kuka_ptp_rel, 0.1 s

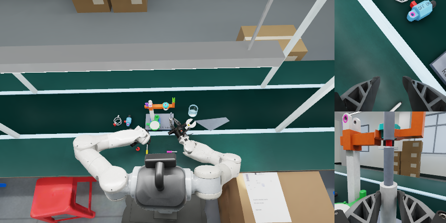R joints -58 -48 10 -86 41 -33 -28, 501 -60 150, 88 48 4, 48 -88 3, 22. L joints 15 -42 15 -114 -145 -39 76, 375 188 106, 31 23 -92, 78 -61 11, 33. Camera -152 -30 1395, 50 0 -86, -2 -100 -1

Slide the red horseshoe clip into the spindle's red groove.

R: GRIP(0.0)
L: PTP_REL {A1 -0.59, A2 0.06, A3 0.41, A4 -0.17, A5 -2.63, A6 -0.34, A7 0.05}
L: GRIP(33.8)
